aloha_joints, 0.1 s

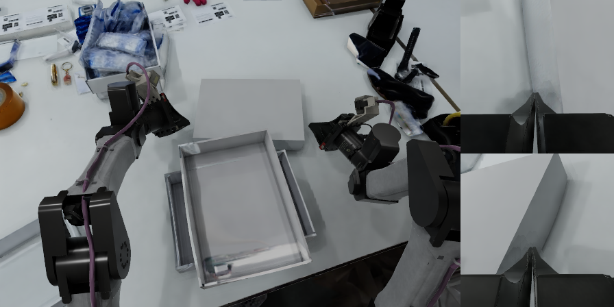R joints -23 123 46 67 -34 23, 481 -317 50, 97 20 -14, 11 -88 -47, 0. L joints -10 145 115 -7 36 -19, 590 13 47, 53 -69 -49, -37 -71 60, 0. Camera 112 20 703, 46 -13 -88, -27 -96 0
[-0.175, 2.533, 2.000, -0.123, 0.631, -0.337, 0.00, -0.400, 2.146, 0.804, 1.177, -0.589, 0.400, 0.00]

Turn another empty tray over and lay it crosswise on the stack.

[-0.203, 2.529, 1.946, -0.092, 0.607, -0.357, 0.00, -0.375, 2.174, 0.776, 1.189, -0.584, 0.419, 0.00]
